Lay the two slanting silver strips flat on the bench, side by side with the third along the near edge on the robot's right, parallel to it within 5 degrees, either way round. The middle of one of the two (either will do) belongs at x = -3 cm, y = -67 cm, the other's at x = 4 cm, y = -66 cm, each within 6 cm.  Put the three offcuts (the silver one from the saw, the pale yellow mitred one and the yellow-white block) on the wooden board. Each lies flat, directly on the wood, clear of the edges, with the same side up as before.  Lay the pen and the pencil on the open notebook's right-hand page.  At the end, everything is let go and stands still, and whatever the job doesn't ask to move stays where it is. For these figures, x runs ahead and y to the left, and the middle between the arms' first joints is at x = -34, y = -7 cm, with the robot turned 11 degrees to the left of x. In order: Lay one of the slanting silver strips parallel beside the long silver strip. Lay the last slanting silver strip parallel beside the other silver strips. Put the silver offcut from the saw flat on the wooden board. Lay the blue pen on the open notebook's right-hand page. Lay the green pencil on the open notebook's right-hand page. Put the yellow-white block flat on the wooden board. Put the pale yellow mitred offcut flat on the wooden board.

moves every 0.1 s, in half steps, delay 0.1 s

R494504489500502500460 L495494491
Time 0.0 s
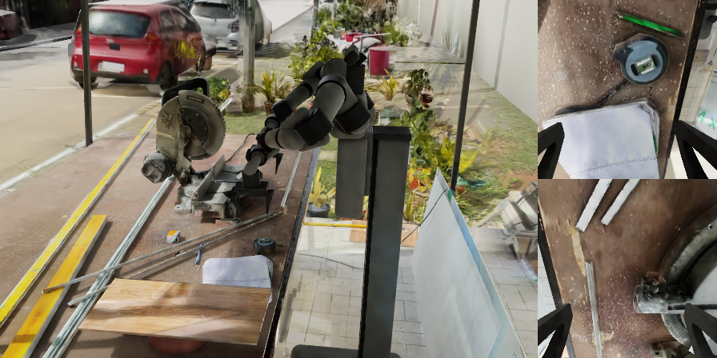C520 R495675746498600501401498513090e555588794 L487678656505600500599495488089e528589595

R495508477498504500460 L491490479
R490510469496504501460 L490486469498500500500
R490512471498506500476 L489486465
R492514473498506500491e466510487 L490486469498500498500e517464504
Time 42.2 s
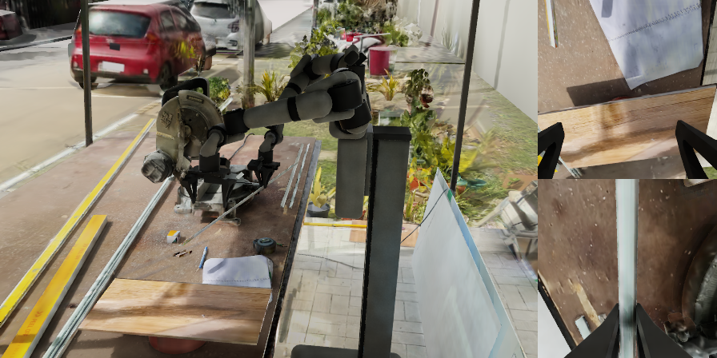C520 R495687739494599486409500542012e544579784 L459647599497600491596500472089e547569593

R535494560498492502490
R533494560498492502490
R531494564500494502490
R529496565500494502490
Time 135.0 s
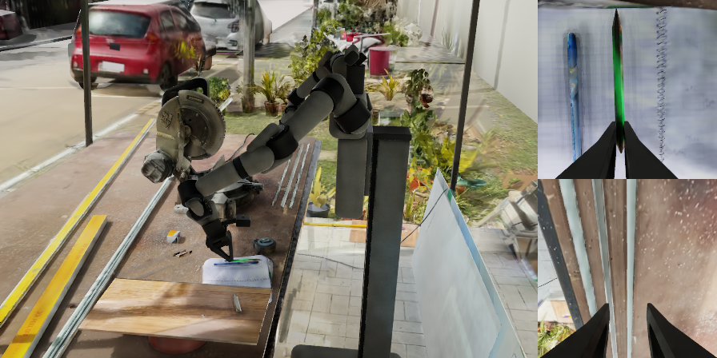C520 R518684846502599514401500514029e565577791 L471698614542591501507498400006e507605613

L497516508e488508518
L493512507
L489508512
L499510508
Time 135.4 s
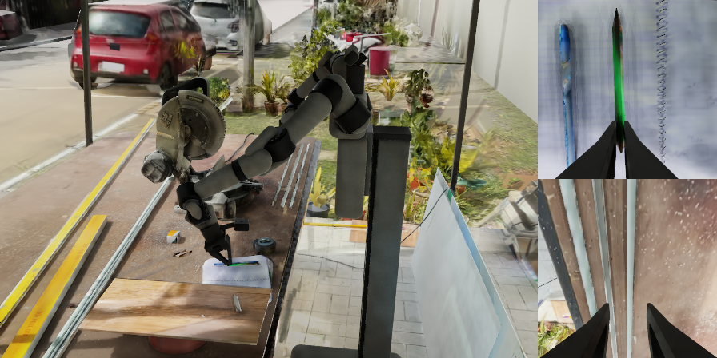C520 R518684846502599514401500514029e565577791 L471701614542591501506498400006e505607615

L503512506
L499510506
L497510508
L499512508e492504515
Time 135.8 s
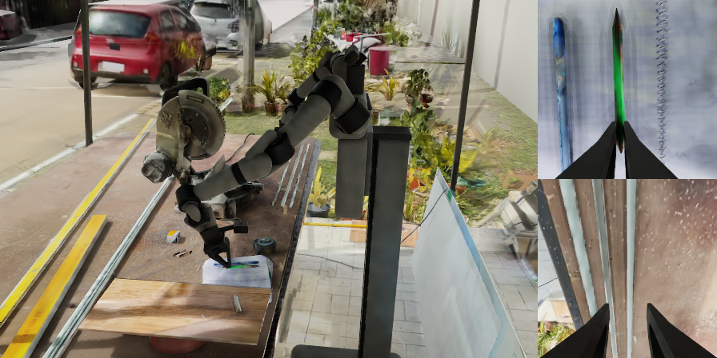C520 R518684846502599514401500514029e565577791 L470703613542591501506498400006e505610616

L499512508e490504517
L495510507
L491506511
L501508508
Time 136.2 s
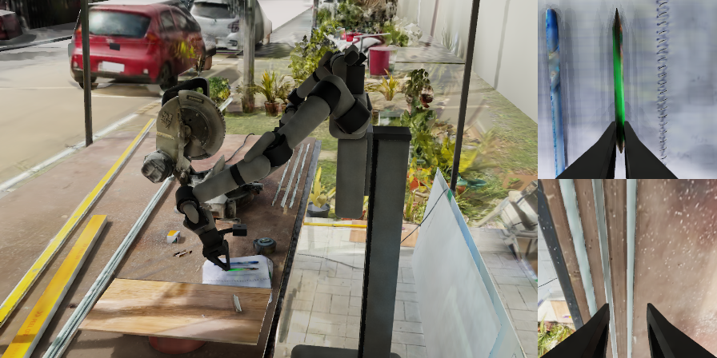C520 R518684846502599514401500514029e565577791 L469705613541591501506498400006e504612618

L503512508
L499508510
L502504512e494496513
L504500512e495492511
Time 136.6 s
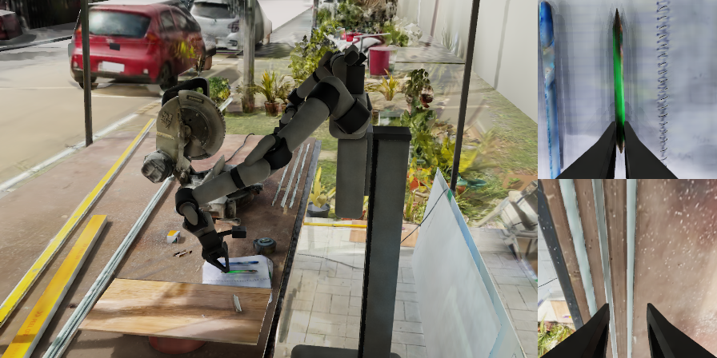C520 R518684846502599514401500514029e565577791 L469706613542591501506498400006e503614619

L497498506
L493496509
L497500508
L501500506
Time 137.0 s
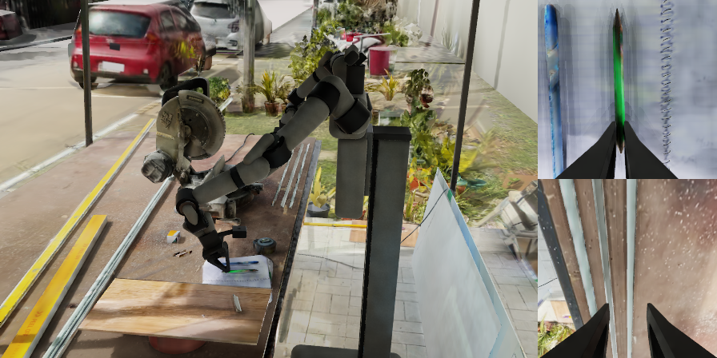C520 R518684846502599514401500514029e565577791 L469706613542591502507499400006e503613620

hold
hold
hold
hold
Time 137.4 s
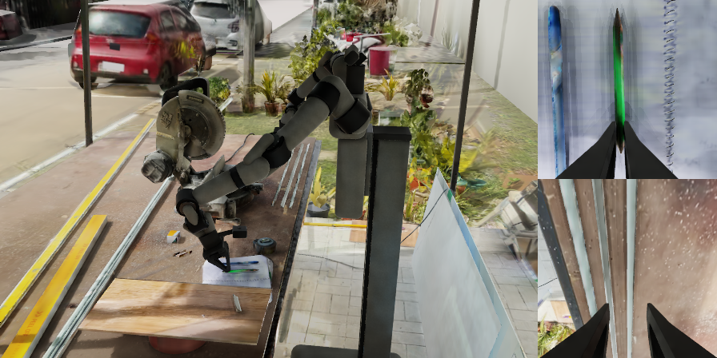C520 R518684846502599514401500514029e565577791 L469706614543590503507499400006e503613620

L500500500500498500520
L500500500500498500520
L498500502500500500516
hold
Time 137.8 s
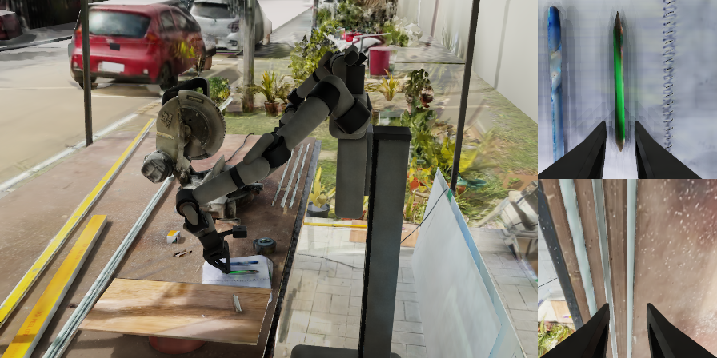C520 R518684846502599514401500514029e565577791 L469706613543590503508499400023e503613620

hold
hold
hold
L499488496
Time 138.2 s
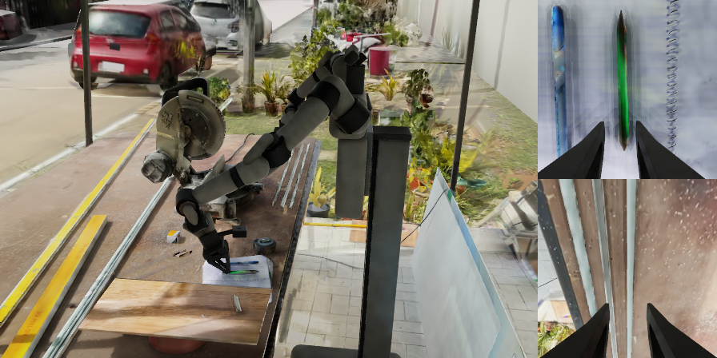C520 R518684846502599514401500514030e565577791 L469706614543590503508500400024e503613621

L502476498
L499480496
L494480487
L495476491
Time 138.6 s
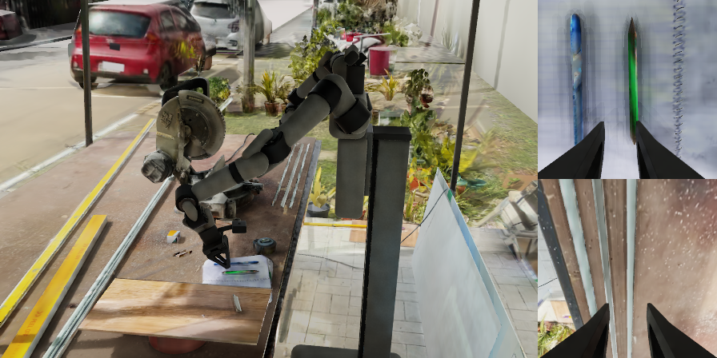C520 R518684846502599514401500514030e565577791 L469703616543590505508502400024e502610621

L495470497e496466513
L495478495e496474513
L486486512501500508500
L480492527504502512500
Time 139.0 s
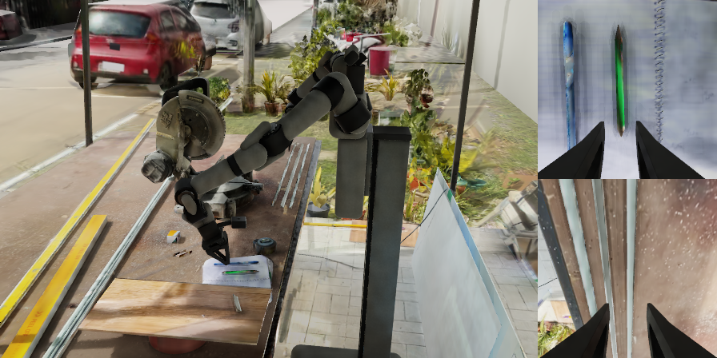C520 R518684846502599514401500514030e565577791 L468699614542591502508499400024e502605622

L481490521500504512500
L479486509496504513500
L483488508497504510500
L482488513497504510500
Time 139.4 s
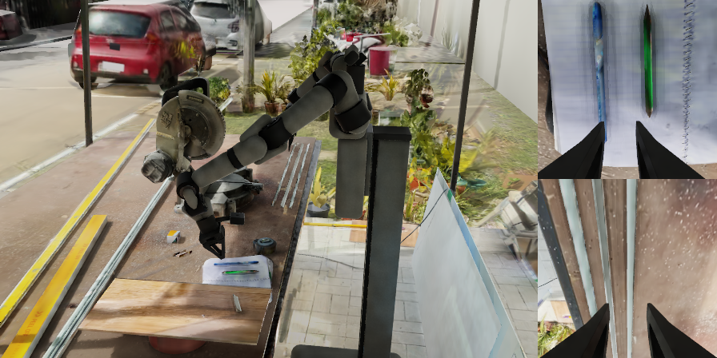C520 R518684846502599514401500514030e565577791 L464697621535594504506502400024e503601622

L491492505497504506500
L489496506497504506500
L485500510497502508500e501484506
L484502516497504510500e501484506
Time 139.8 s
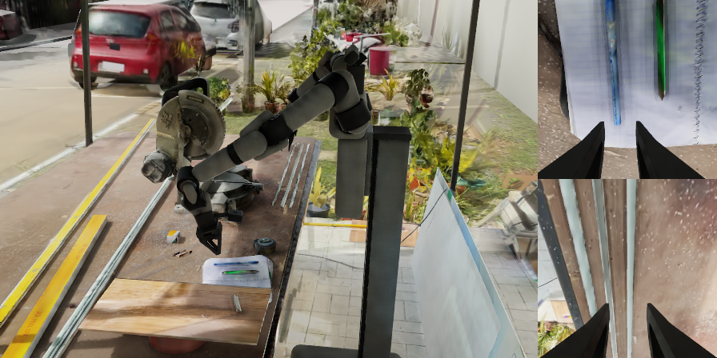C520 R518684846502599514401500514030e565577791 L461696623529596503503502400024e503598621

L481498525501504510500
L479496535503504510500
L483500527501504510500
L485502526501504510500
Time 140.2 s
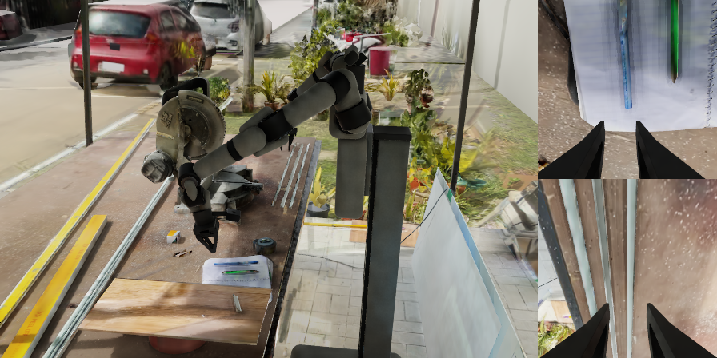C520 R518684846502599514401500514030e565577791 L457696628522598503501502400024e504596622

L490500516499502506500
L489500508497502506500
L486502512497504508500
L486502518497504508500
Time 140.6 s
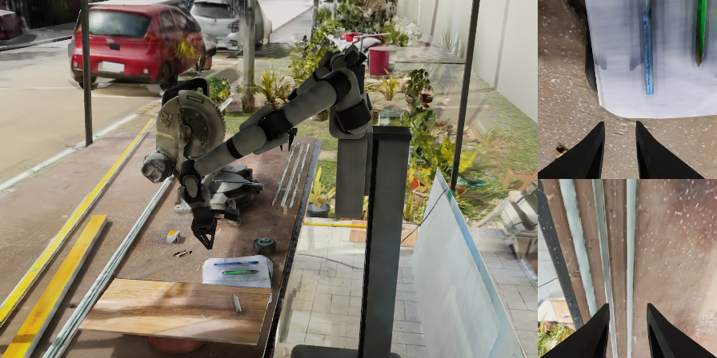C520 R518684846502599514401500514030e565577791 L454696633516599504499504400024e504595622

L486502514497504508500
L484502518497504508500
L484502518497504510500
L484502518497504510500
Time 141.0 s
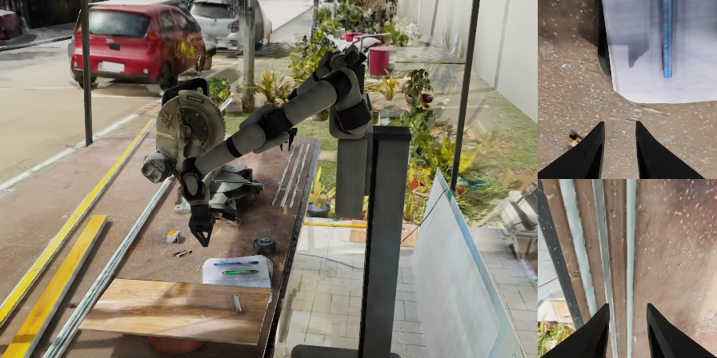C520 R518684846502599514401500514030e565577791 L450696637509599504497504400024e504594622

L490502514497502506500
L489502510497502506500
L486502518497504508500
L485502522497504508500
